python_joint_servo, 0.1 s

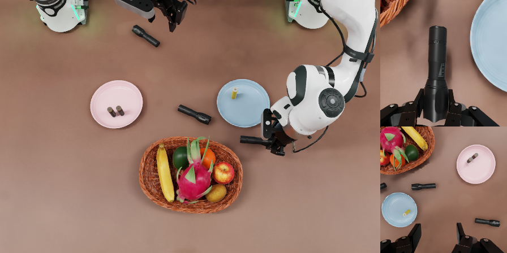R joints 53 8 -1 -84 1 93 81, 364 -48 437, 0 0 -100, -48 -87 1, 57. L joints -30 29 10 -115 -26 145 96, 569 295 55, -2 -19 -98, -99 13 -1, 37. Camera 856 33 1050, -33 -2 -94, 0 100 -2
right.servo_j([0.920, 0.141, -0.022, -1.474, 0.019, 1.621, 1.417])
right.gripper.move(0.057)
left.servo_j([-0.530, 0.505, 0.178, -2.014, -0.456, 2.532, 1.667])
left.gripper.move(0.037)

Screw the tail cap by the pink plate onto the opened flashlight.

right.gripper.move(0.058)
left.servo_j([-0.535, 0.570, 0.180, -1.974, -0.449, 2.549, 1.653])
left.gripper.move(0.000)
